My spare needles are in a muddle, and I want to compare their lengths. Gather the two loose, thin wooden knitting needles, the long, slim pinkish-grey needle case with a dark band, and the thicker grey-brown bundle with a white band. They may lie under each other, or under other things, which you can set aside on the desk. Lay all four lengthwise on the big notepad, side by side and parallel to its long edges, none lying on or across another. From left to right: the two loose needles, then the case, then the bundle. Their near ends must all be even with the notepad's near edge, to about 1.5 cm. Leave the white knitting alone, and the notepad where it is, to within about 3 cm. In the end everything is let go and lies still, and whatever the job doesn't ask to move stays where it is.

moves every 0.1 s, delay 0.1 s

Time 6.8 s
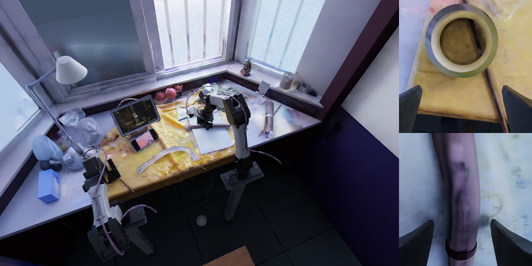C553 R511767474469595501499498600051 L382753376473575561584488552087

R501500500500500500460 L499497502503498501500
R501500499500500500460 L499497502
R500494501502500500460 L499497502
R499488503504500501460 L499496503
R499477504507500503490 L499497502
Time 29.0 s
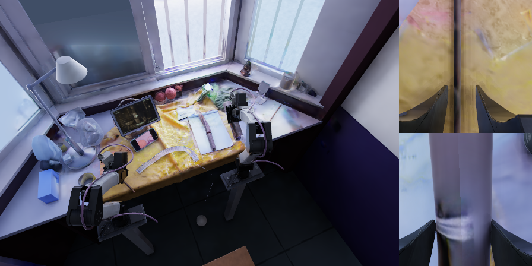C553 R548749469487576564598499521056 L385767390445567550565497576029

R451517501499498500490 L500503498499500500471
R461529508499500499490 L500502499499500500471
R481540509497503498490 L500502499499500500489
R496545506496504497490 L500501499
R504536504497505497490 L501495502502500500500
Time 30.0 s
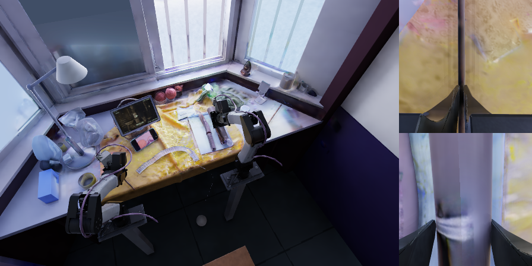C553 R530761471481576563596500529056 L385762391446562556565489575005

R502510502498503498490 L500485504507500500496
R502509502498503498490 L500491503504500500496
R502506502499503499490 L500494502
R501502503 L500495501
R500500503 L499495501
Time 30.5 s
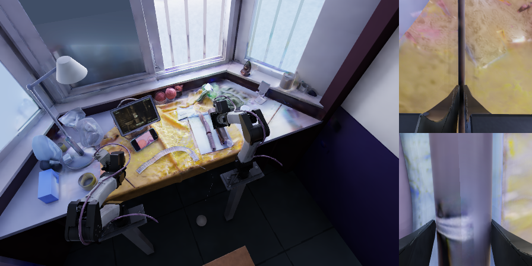C553 R530764471483577561596499527056 L385758393446559560565484574005

L499495501
L500496501
R499499501 L500497501
L500498501
hold
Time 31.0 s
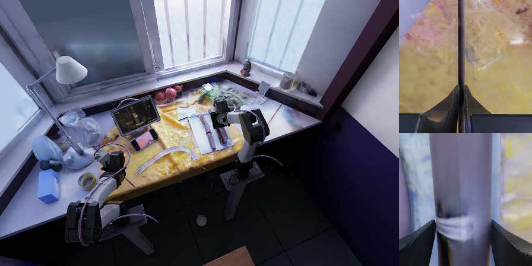C553 R531764471484577562597499526056 L385757393446558561565483574005

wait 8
R500499499
R500499497
R500500497
R500500497
R500500497
R500499497
R500500497
R500500497
R501500497
R501500497
R501500498
hold
hold
hold
R500499500500500500514 L506493501501500501496
R500499500500500500511 L512488502502500502496
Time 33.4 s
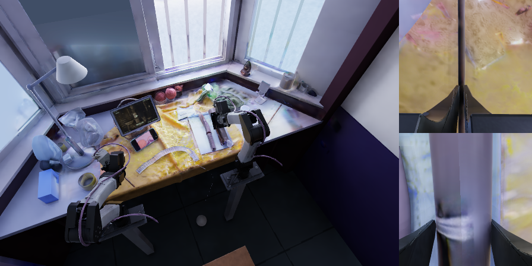C553 R531764471484577562596499526056 L385757393446558561565484574005

R498489503503500501509 L524477505506500504496
R497481504506500502500 L532470506509499506496
R493463506508500503500 L542466509513497509496
R491450506508501503500 L547464512516495510496
R511451511504506502500 L548471516517494509496
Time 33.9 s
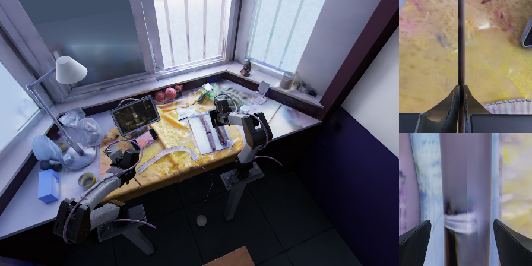C553 R530757471482573566596500527066 L400748394446552567573489567005

R531453520502511501500 L546475520519493507496
R557476522496517499500 L547482524518495505496
R571495521492521499500 L550486526516497503496
R578507519489522499500 L557490530512500501496
R579514518486521499500 L563493534510503499496
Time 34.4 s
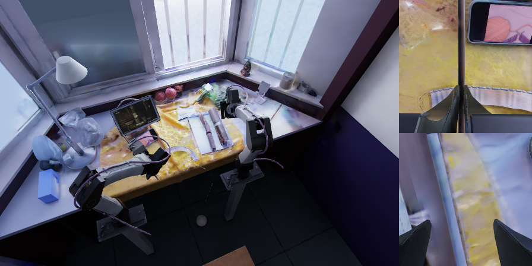C553 R548746475497575566600500505066 L423741403442536573575490565005

R579515518486521500487 L567496536506506499496
R580513519487520501487 L567499536503508500496
R581513519487521503480 L568501537499510501496
R581514518488521504487 L568504535496511503496
R581516518488521505480 L566510538491514503496
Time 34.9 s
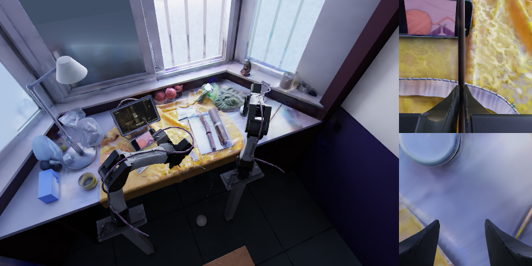C553 R583752480516587546595498470044 L453737420450532581580480557005

R580516516488521505487 L566517542487516501496
R571515515490519505493 L559525546482518500496
R562514513492518505500 L556531550479519499496
R544511510495513504500 L545537550478518499496
R532510508496510503500 L539540546478518499496
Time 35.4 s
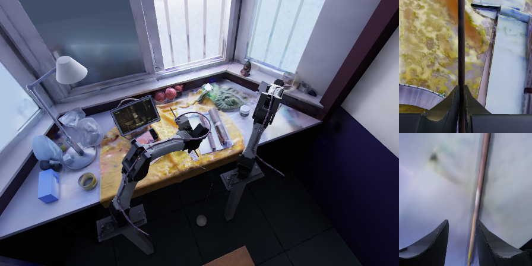C553 R611757485520594528584498446028 L480739440468544584588481544005

R517508503497506502500 L533542535481516500496
R511508503498504502500 L530541529484514499496
R508508500498503501500 L523543522487511500496
R508508500498502501500 L517546519489509500496
R507509499498502501500 L507547513491507501496
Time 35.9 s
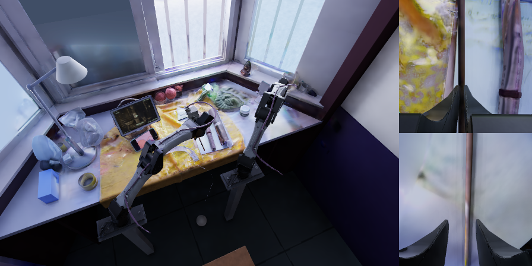C553 R615757486520594526581499442028 L493749455481559579593485533005

R507509499498502501500 L500547509493505501496
R506508499498502501500 L498539506495503501496
R504505500 L494538502495502503496
L493538498494501504496
L492537497493501505496
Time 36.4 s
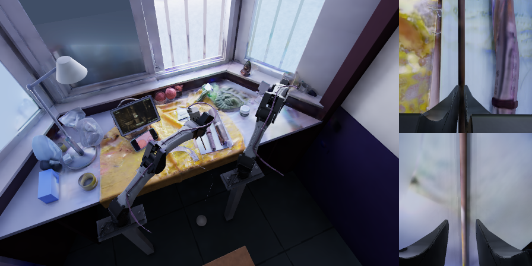C553 R617759486520595524580499440028 L496756459486560579594483530005

L492533497493501504496
L493531497494501504496
L493529497494501504496
L492529497494501504496
L493527497495501504496
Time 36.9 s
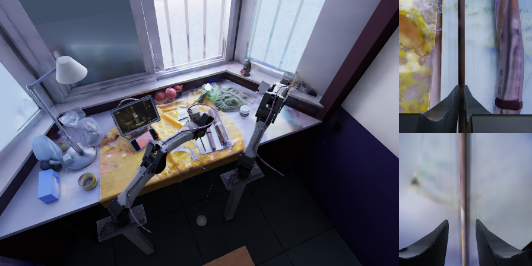C553 R617759486520595524580498440028 L495758459486561578594484530005

L495520498496501503496
L499508500
hold
hold
hold
